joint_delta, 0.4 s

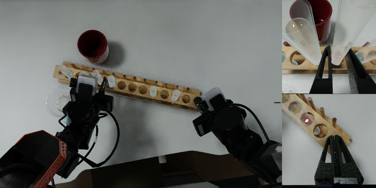R joints 39 104 -12 -54 -13 7, 282 -141 98, 69 32 -65, 42 -91 -1, 0. L joints -35 120 -25 -73 14 -7, 369 108 102, 84 -32 -43, -33 -94 4, 19. Camera 178 23 935, 17 -2 -99, -12 -99 0

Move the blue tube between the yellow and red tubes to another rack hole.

R501498494528500502500 L488475575449488505513
